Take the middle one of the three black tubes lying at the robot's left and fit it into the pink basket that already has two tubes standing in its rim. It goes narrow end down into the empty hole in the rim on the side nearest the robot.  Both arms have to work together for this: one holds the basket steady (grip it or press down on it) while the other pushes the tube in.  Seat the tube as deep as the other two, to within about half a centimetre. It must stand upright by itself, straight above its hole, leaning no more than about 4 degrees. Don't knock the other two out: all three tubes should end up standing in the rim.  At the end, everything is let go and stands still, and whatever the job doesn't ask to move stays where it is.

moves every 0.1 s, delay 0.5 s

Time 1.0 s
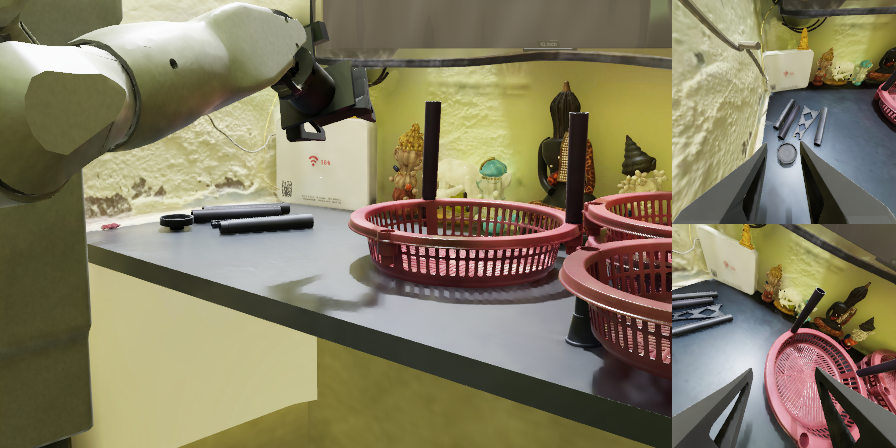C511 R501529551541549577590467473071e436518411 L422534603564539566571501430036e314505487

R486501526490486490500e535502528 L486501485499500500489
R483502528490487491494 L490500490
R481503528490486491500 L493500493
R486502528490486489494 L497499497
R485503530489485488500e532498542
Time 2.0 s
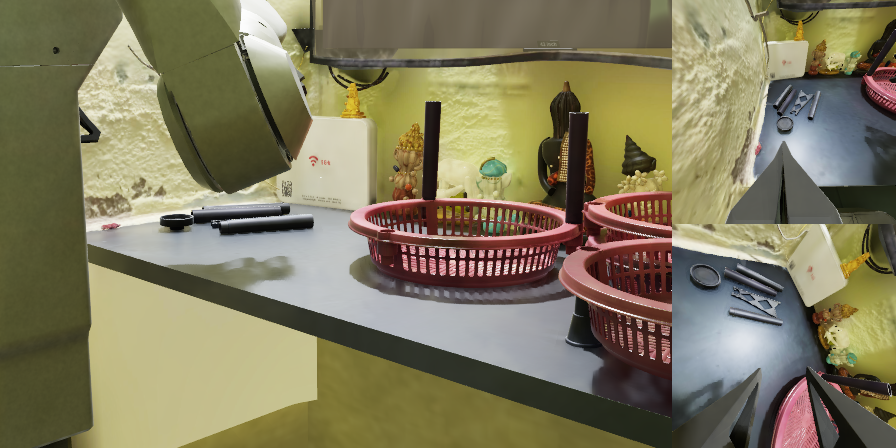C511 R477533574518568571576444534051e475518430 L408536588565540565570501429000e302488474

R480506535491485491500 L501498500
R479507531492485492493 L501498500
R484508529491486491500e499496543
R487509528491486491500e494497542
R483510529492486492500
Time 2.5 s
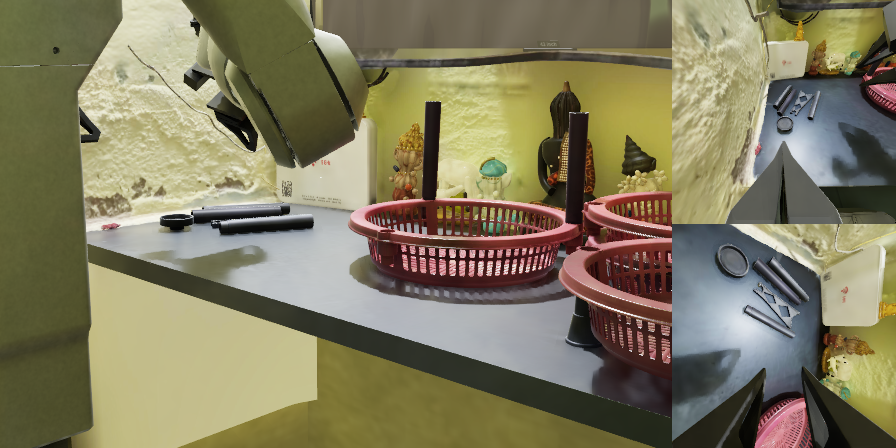C511 R468538586513580559553444564040e485517451 L408536588565540565570501429000e302488474

R479513526490485492500
R483513527490486491500
R487512528491486491500
R486513527492486492500
R487514525491486492500
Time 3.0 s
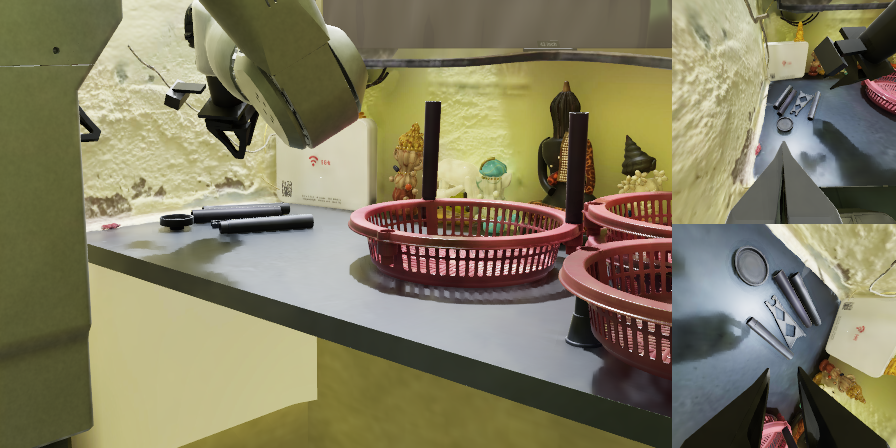C511 R459544599511588547526452584032e486515472 L408536588565540565571501429000e302488474

R485517523490485491500
R485517522491485492500
R487515521492487493500
R491510515494492495500
R493508512497495497500
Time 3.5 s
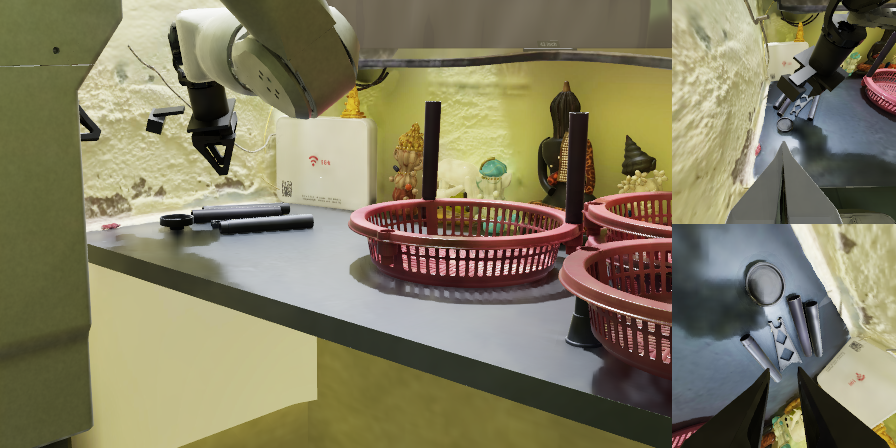C511 R451553610513594533497467594032e484509492 L408536588565540565571501429000e302488474

R493509510498495498500
R494511507498496498500
R496509506498498498500
R495506506499498498500
R494504507499497499500
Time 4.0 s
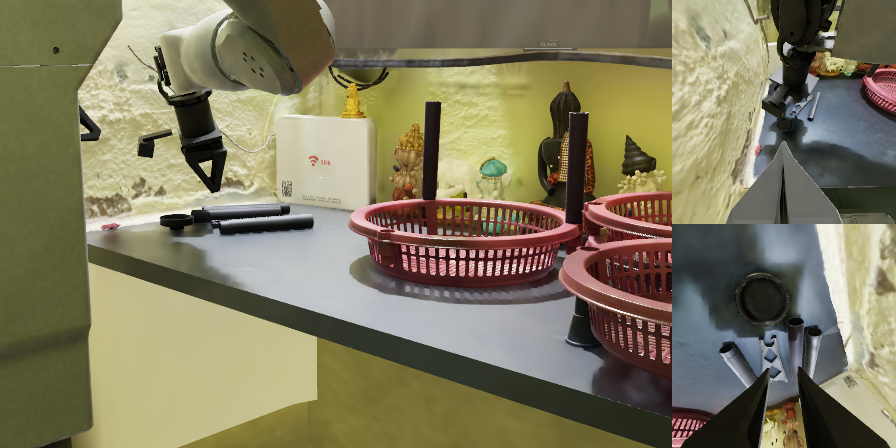C511 R445561618518596522475483595032e479504507 L408536588565540565571501429000e302488474

R494504507499497499500e498493510
R496505507499497499500e499493510
R498503506
R498501504
R498500502
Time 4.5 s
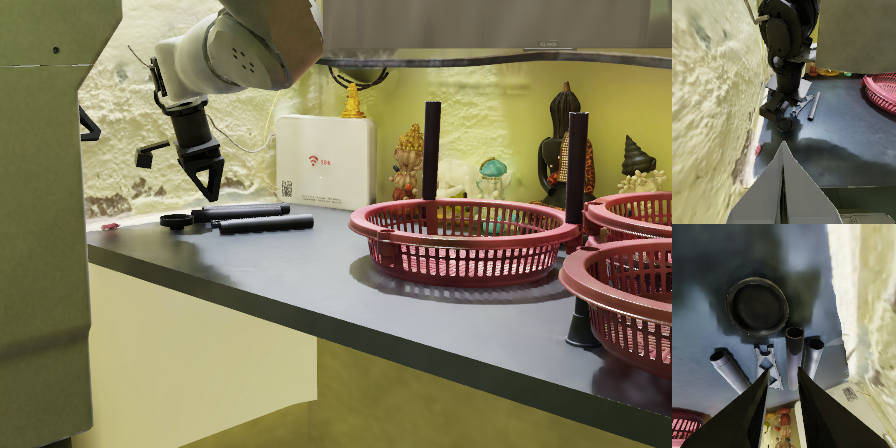C511 R444566620520596518470488595032e476503511 L408536588565540565571501429000e302488474

R498500502
R498500502
R499500502
R499500502
hold
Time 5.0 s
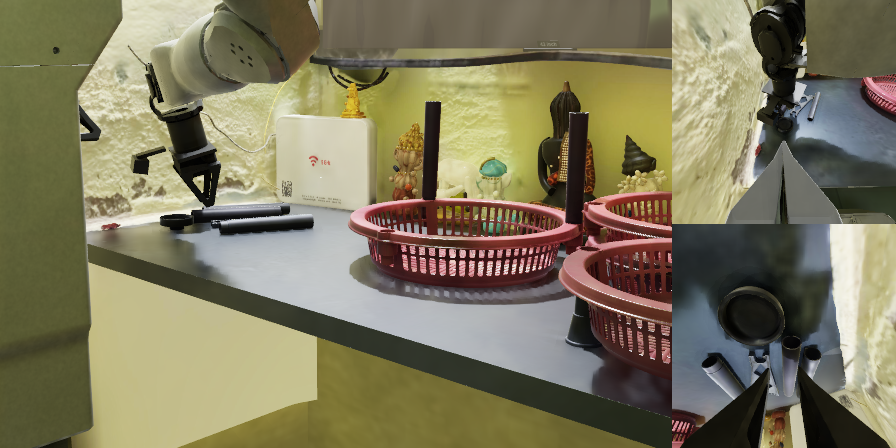C511 R443568621521596517467491594032e474502513 L408536588565540565571501429000e302488474

hold
R498499501
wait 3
R497501502
R495502505
R494505505
R495507503
R498511501
R501513501
R501514500
R499514499
R497510499
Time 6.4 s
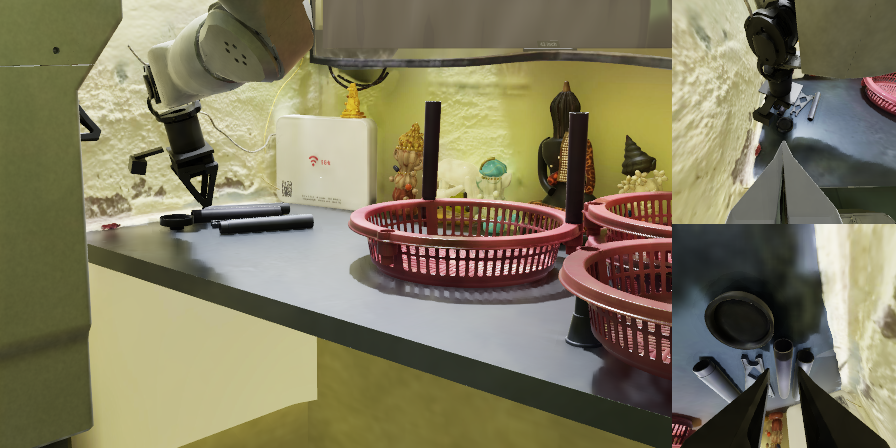C511 R441569623521596518467490594032e473501515 L408536588565540565571501429000e302488474

R498509498
R499509496499500500468
R499507496499500500468
R500504497499500500479e503498501
R501504497499500500480e503498501
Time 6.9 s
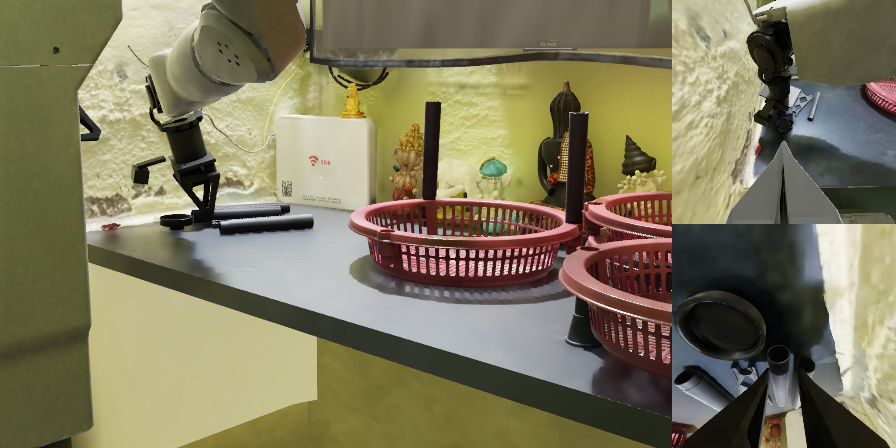C511 R441572625521596519467489594032e470501516 L408536588565540565571501429000e302488474

R501504498499500500480
R501504497
R502498497
R502492496
R503482496
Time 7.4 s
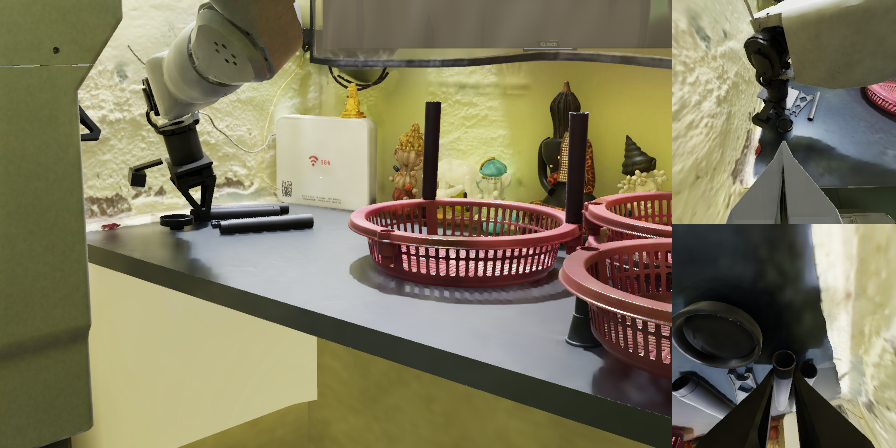C511 R440574625521596519466489593021e470501516 L408536588565540565571501429000e302488474

R502474495
R503481499
R503493501
R503501499
R503502498
R502502498
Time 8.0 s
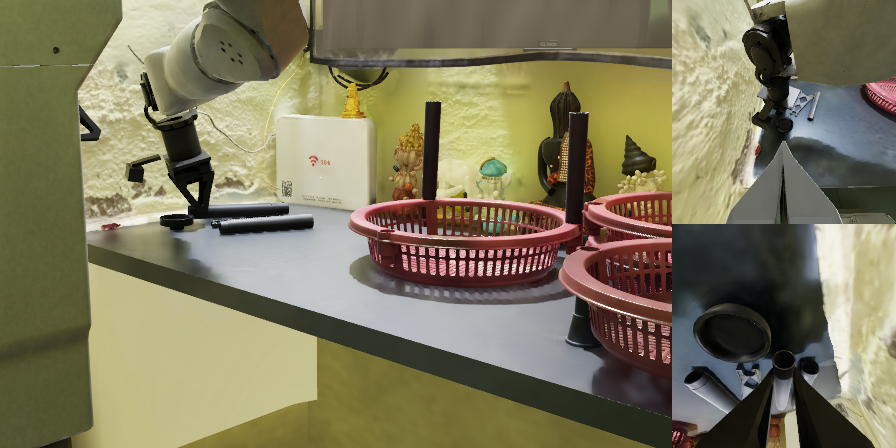C511 R439571623521596517466490593021e472501516 L408536588565540565571501429000e302488474

R502502498
R501501499
hold
R503493495503504503490
R505484491506507507490
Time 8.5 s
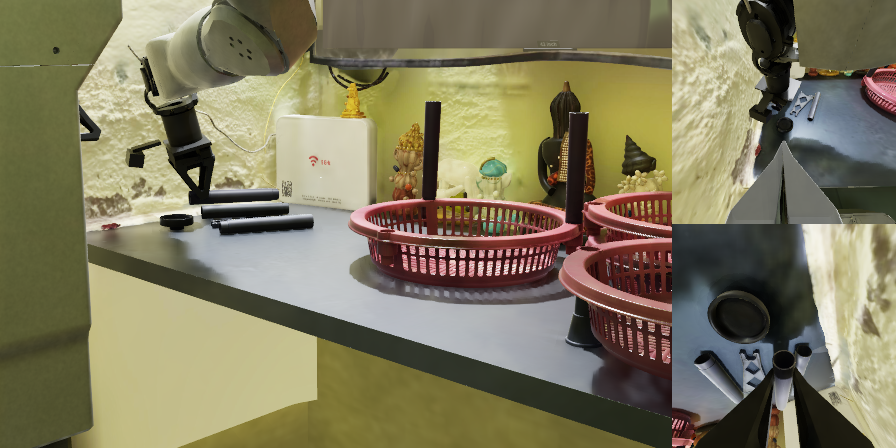C511 R440566624521596519465489593021e474500516 L408536588565540565571501429000e302488474

R510478484509509510490
R515477480510511511490
R516478475510511512490
R514479473510511512490
R508490481505506507490
R507491480505506507490
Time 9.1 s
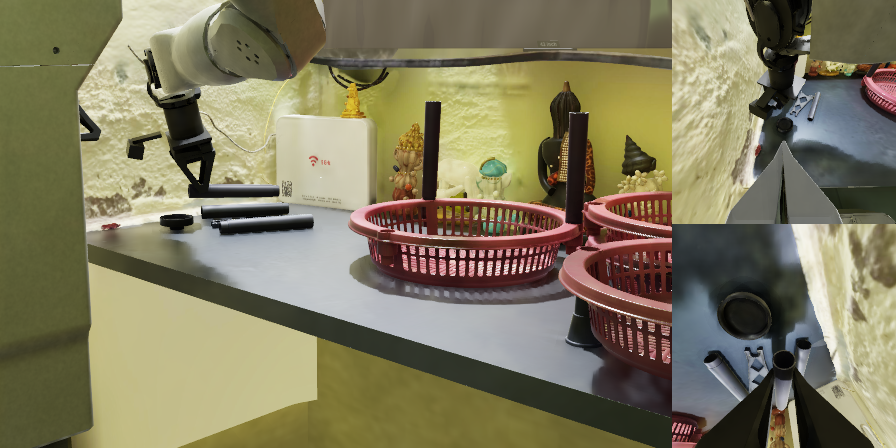C511 R441561622516596523472482594021e477501511 L408536588565540565571501429000e302488474

R509483478508509510490
R504485481507506508490
R511492476505507507490
R514489474507509509490
R506488478506506508490
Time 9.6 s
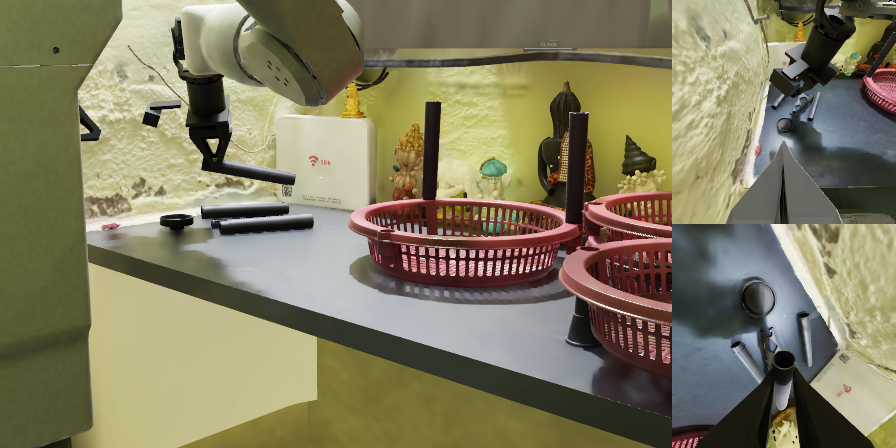C511 R448550613504593536494464593021e487507493 L408536588565540565571501429000e302488474

R509492475505507507490
R514489474507509509490
R506487477507506508490
R510493473505507507490
R513491471506509509490
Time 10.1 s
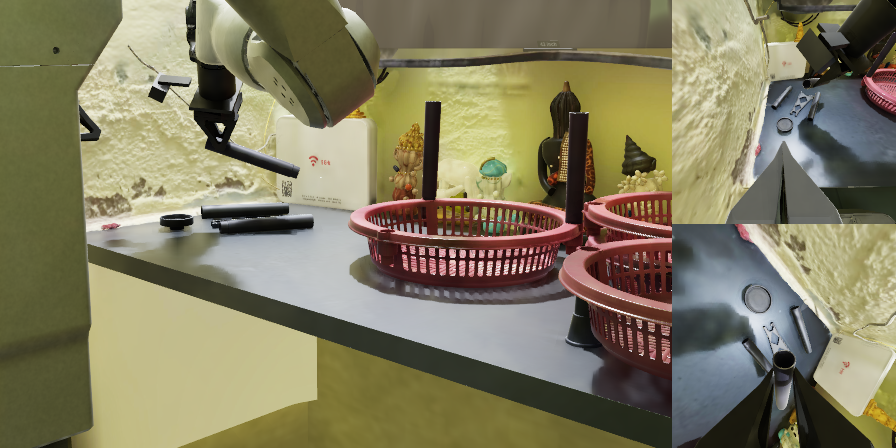C511 R452541604495587549512452587021e490511477 L408536588565540565571501429000e302488474

R508491475506506508490
R509495472506506508490 L514501502500502501500
R513493470507508509490 L527501503500504501500
R507492472506507508490 L527500504500504500500
R507497473504506507490 L531497505501504499500
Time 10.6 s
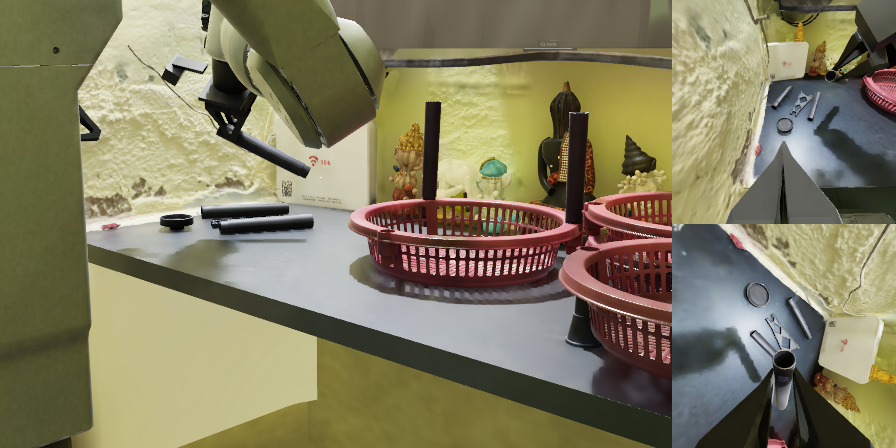C511 R458535594491580560530445578021e490514459 L408536588565540565571501429000e302489474

R508495475505506508490 L533501503500505500500
R508493474506506508490 L538502502500506501500
R505497480503504505490 L526499504500504500500
R505500480503504505490 L526497504501504500500
R508493479506506507490 L532499500500505501500
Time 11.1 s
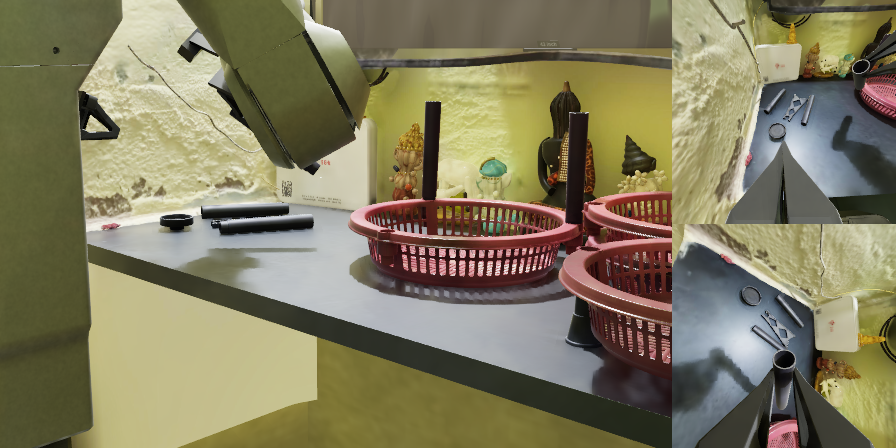C511 R465529582489570570548442565021e485516439 L416535589567540562568501427000e305494477

R510492474507507508490 L537501498499507501500
R503501479503504505490 L527498501500505499500
R504502480503504505490 L525496503501504500500
R509495479505505507490 L531499498500505501500
R512491475507507508490 L538500496500507501500
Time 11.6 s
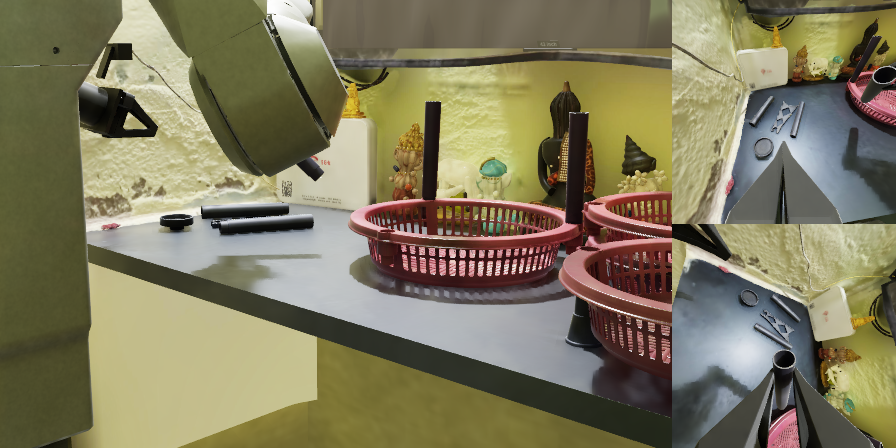C511 R469525573489562578561443554021e480515425 L431535589572541557562501421000e311503486

R504500481503504505490 L527498499500505500500e512513520
R502502481503504505490 L524496501501504501500
R506497479505505507490 L529499496500506502500
R512494475507507508490 L537499493500508501500
R504501482503504506490 L526498497500505500500
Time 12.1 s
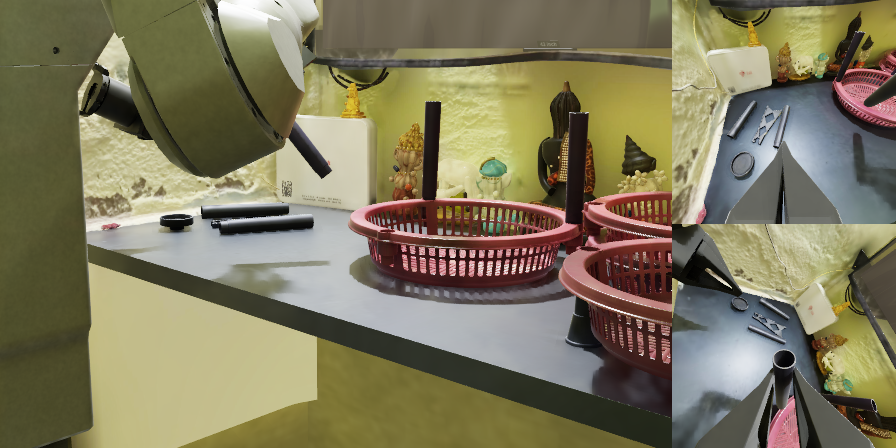C511 R476521564491552585573445541021e472513411 L446536587576543549554500416000e318511493

R503502483503504506490 L524496500501504501500
R508497481506505507490 L530498494500507502500
R513495477507507507490 L537499490500509501500
R504502483503504505490 L526498495500505500500
R503500485504504506490 L523497497501504501500
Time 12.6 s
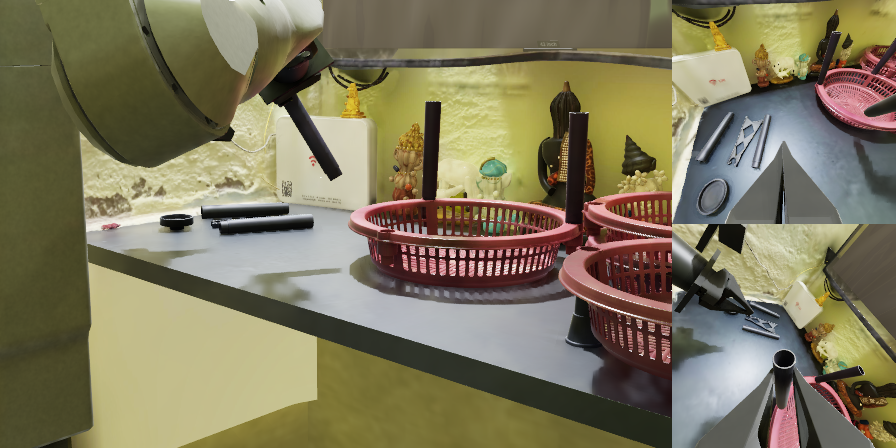C511 R482519554496543590582450528021e463509399 L461535584581544539544500410000e326517503

R508497482506506508490 L528500491500507502500
R514497478507508508490 L535500487499509502500
R505502485504504505490 L525498494500506501500
R505503486504504506490e486493490 L524497496501505501500
R509500484506506507490 L528500490500507502500
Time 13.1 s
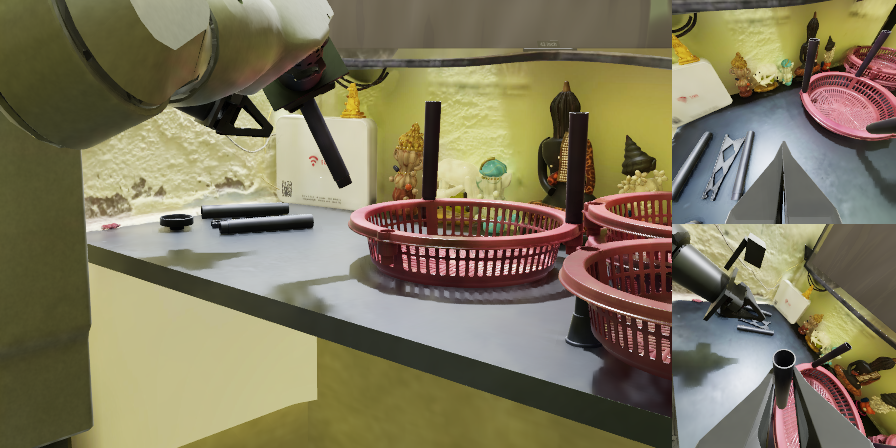C511 R487519545500536593589457517021e454505390 L475534581584545531535500406000e335522512

R515500479507508508490 L534503484500509502500
R508505485503505506490 L524500491501506501500
R506505487503504506490 L522499495501505501500
R510502485506506507490 L527503488500507502500
R514502482507508508490 L532507483500509503500
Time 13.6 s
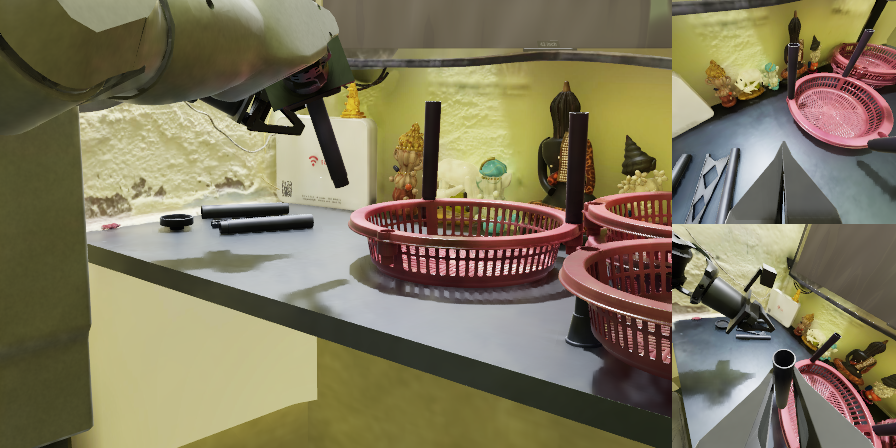C511 R491516538505525597594466504021e445502385 L487534576585548521524500403000e343525519

R508506486503505506490 L524500489500506501500
R508505488504504505490 L522502493501505502500
R512503486506506506490 L526506487501507503500
R516505483506508508490 L530512482500509504500
R509505489504505506490 L522504489500506501500
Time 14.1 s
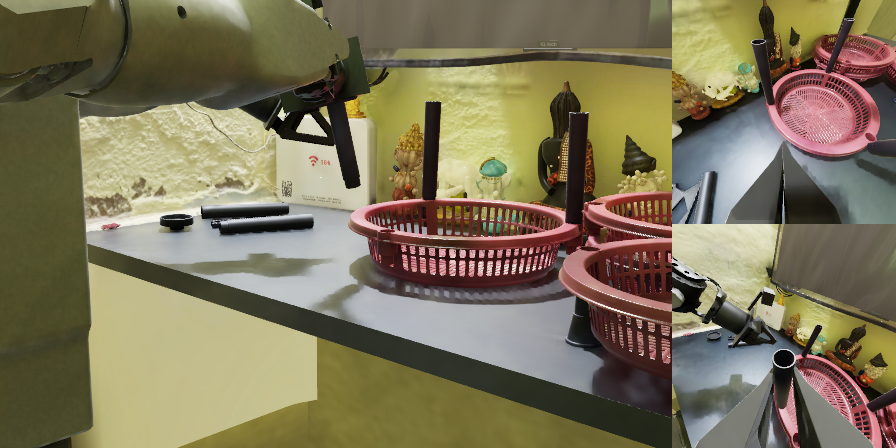C511 R498516530513516598597478491021e437500383 L500537568585551509510500400000e352527527

R510507488503503504490 L521505493501506501500
R517506484503504503490 L524512487501508502500e524498507
R521508482503504504490e490502504 L526518485501508503500e527498507
R513507488502502503490e490504506 L520509490500505502500
R504505495 L517507489500505501500
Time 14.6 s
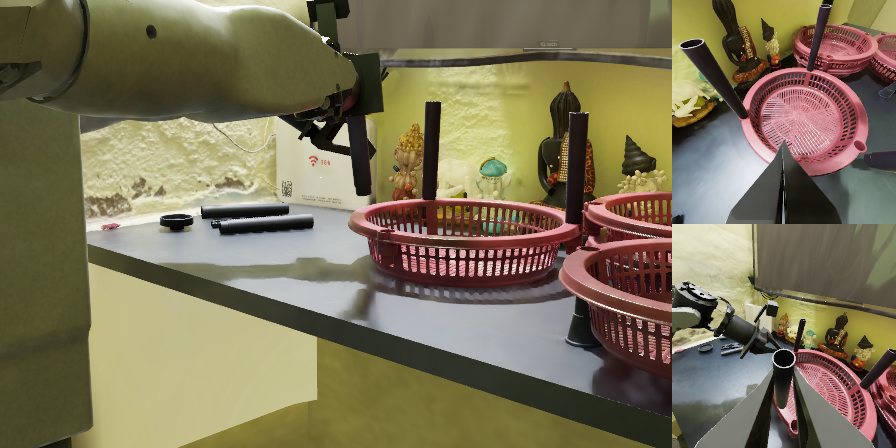C511 R504517523521510597597490480021e430500382 L513540559583555497497500400000e363527533

L514509494501504501500
L512512496501503502500
L510510495500503501500
L509507495
Re493504506 L508506496500502501500
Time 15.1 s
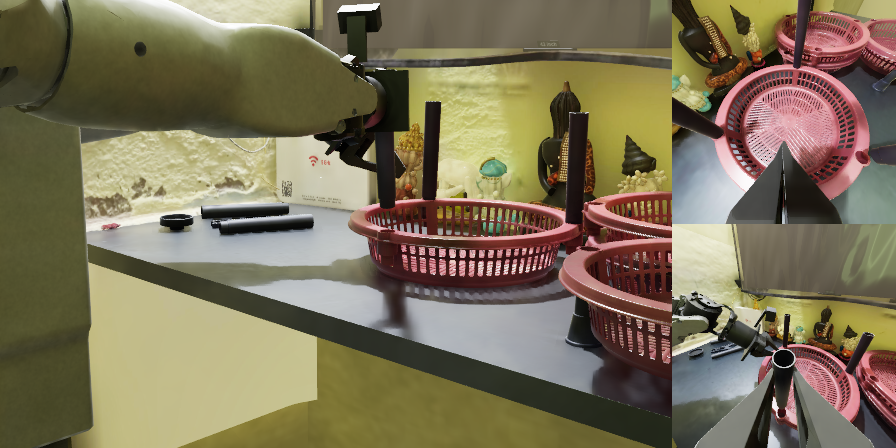C511 R512520516527507596596496473021e426500383 L522546553580558488485500401000e373527537

Re492504507 L506505496
L506504497501502501500
L506504498
L506505498501502500500
L504503499
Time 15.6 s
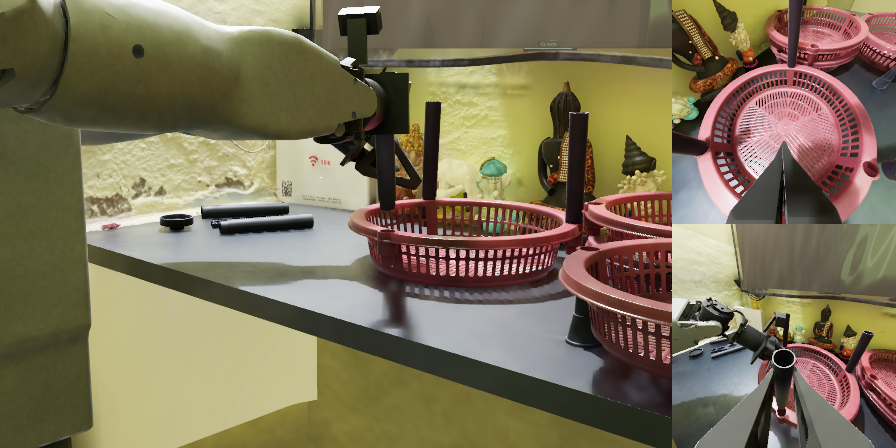C511 R512520516526507596596496474021e426500384 L527550551579560484481500402000e377526539

L502501500
Re496502504
Re496502504
hold
hold
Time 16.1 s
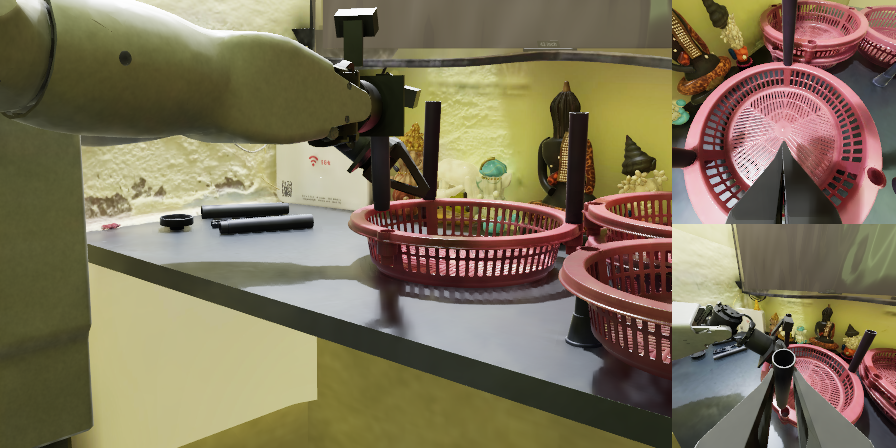C511 R511521516527506596596498473021e423501385 L529553550578560483478500402000e380525540

hold
hold
R501500500 L508509495500502501500
R502501500 L517517491500504502500
R502501501 L523523489500506503500
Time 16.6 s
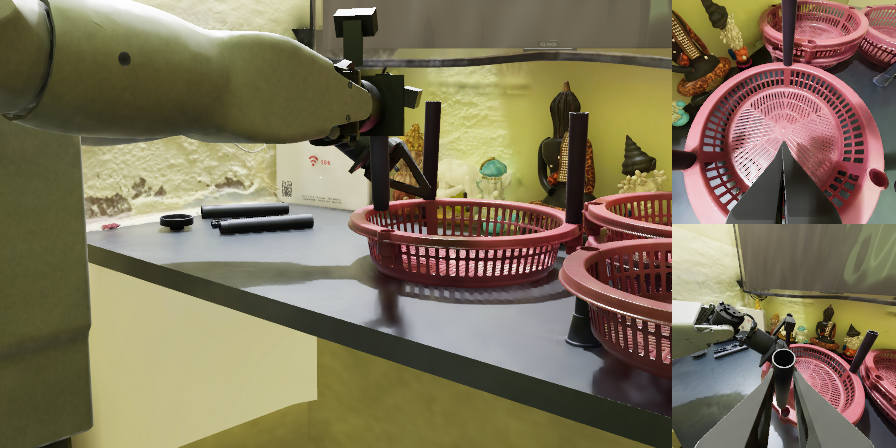C511 R511521516526506596597497474021e423502386 L530553550578560483478500402000e381525541

R503501501 L525523491501506503500
R502501500 L520517496501503502500
R503502500e495504507 L517518497501502501500
R503503500e495505508 L515521496501503501500e519493510
R503503501 L512525495501503503500e518492511
R501502501 L509512501
R501502501499500501490 L505506507
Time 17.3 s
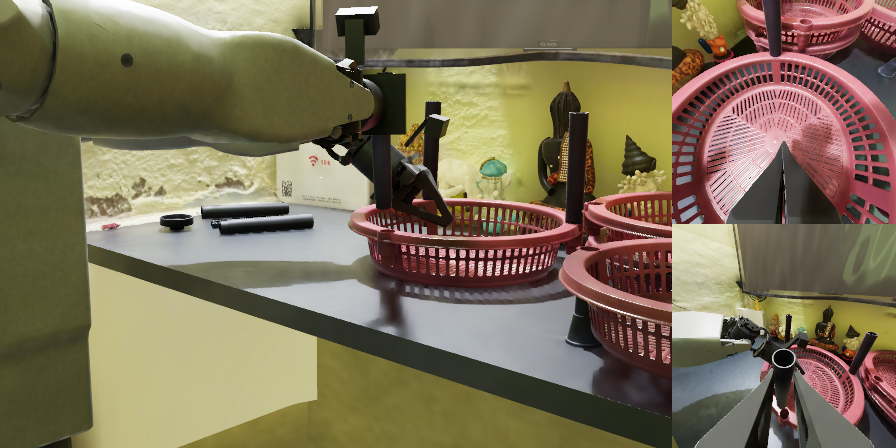C511 R511520517526506596597497474021e423502387 L538563545573564477470499405000e390523542

R502503501 L502506504
R502503501 L500507502
R502503500e497504506 L498508502e498500507
R501503500e496504506 L496508503e497500509
L496507504
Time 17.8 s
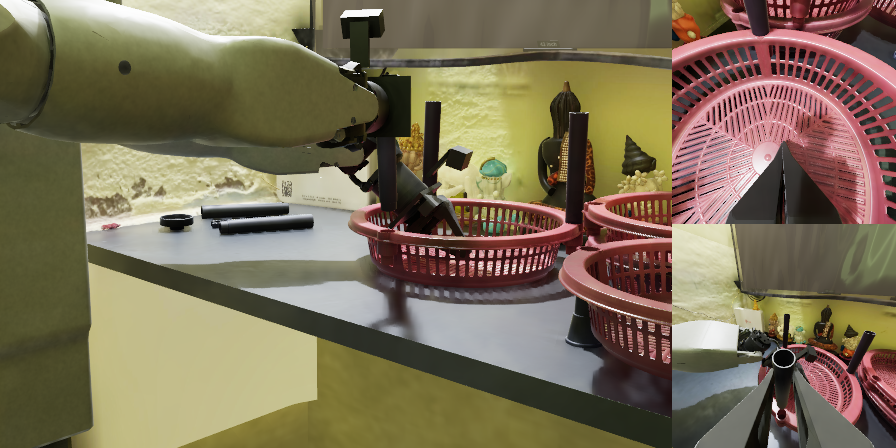C511 R513521517527506596596497474021e421504389 L543572542570566474465500406000e398520545

L495509506
L495511505
L494512505
L493513505
Re496503505 L493513506e496500508
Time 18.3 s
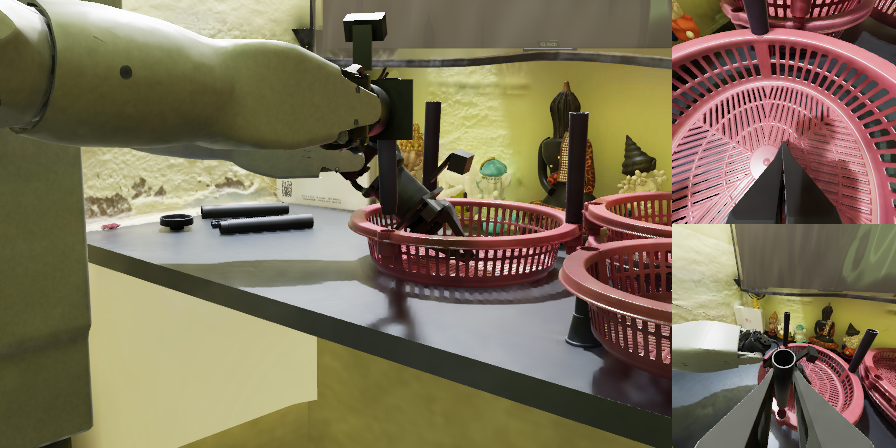C511 R513522517526507596597497474021e421505390 L544574541571565473465499406000e398520546

Re495503505 L494511507e497499509
L493512508
L494510508
L494510506
L494509506
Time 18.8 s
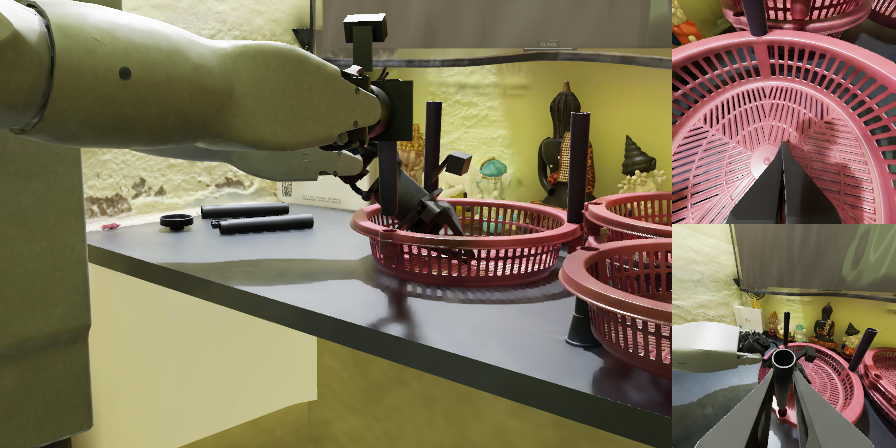C511 R513522517526507596597497474021e421505391 L544574542573563472465500406000e398520547

L494509506
L494509506
L494509506
L494509506
L495509505
L495508504
L495508503
R501504500501500501490 L495508504
R502508499 L495508504
R503511499 L496508504
R501510501 L495508503
R500508501 L495508503
R500506501 L495508504
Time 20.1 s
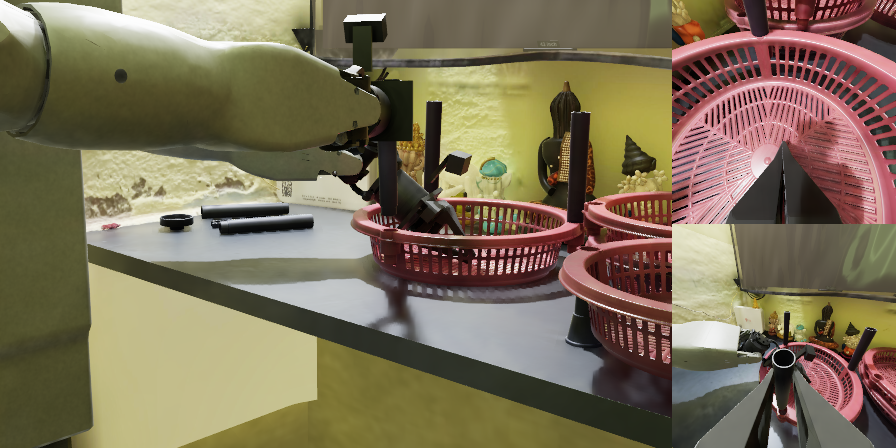C511 R513523517526507596597498474021e420506392 L545574543573563473465501406000e398519549

R499504500 L496508504
R499504498e494502505 L495508503
R499504498e494501504 L495508503
R498505499498500501490 L496508504
R501505503494500502490 L496508504
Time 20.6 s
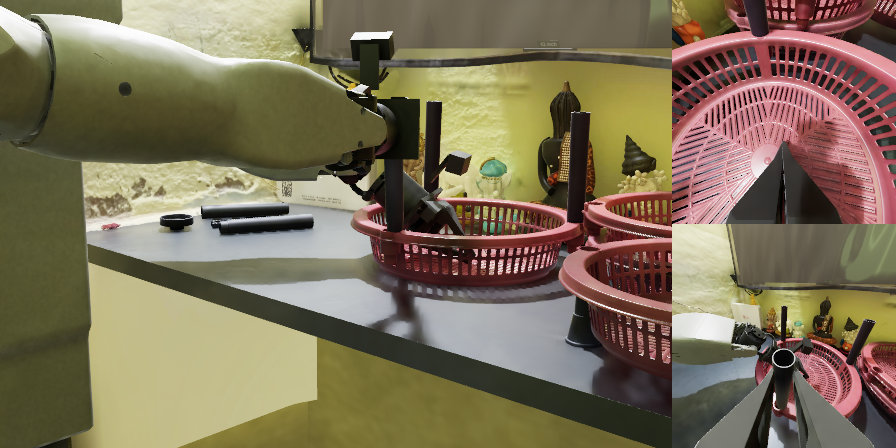C511 R515527516527507596596498473021e420506393 L545574543573563473465501406000e398519549

R502506507490500503490 L495508503
R502506509490499503490 L495508503
R502507509491500502490 L496508504
R502508507492500502490e505504505 L496508504
R501508504495500501490 L495508503
